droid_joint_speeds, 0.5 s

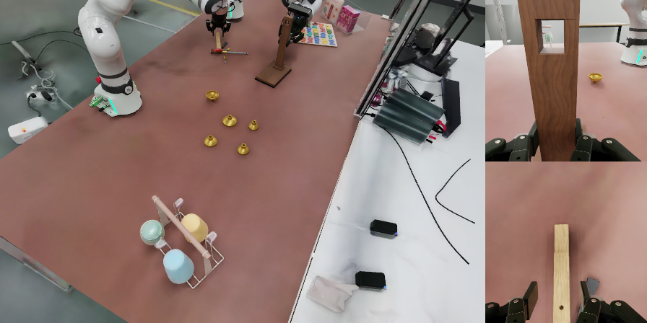R joints 55 40 26 -105 -2 155 -45, 84 178 61, -21 30 -93, 85 53 -2, 53. L joints -4 31 -17 -118 -84 118 144, 501 124 165, -12 -94 -31, -99 12 0, 42. Camera 848 -1136 859, -22 56 -80, 89 45 7

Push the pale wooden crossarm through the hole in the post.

[0.02, 0.06, -0.02, 0.03, -0.02, 0.03, 0.01, 0.40, 0.00, 0.00, 0.00, 0.00, 0.00, 0.00, 0.00, 0.99]
